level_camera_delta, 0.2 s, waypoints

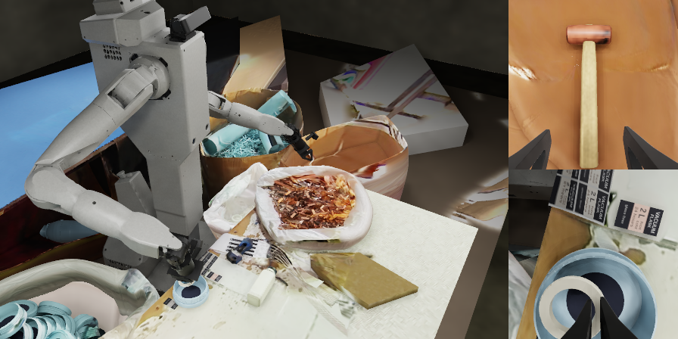R -206 1159 1061, 9 94 34, 96 1 -29, 7. L 286 1347 2092, 52 83 19, 34 0 -94, 59. Camera 1222, 0 56 83, 100 0 0

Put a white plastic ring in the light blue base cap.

R500514493499500499493 L500501499500500501501
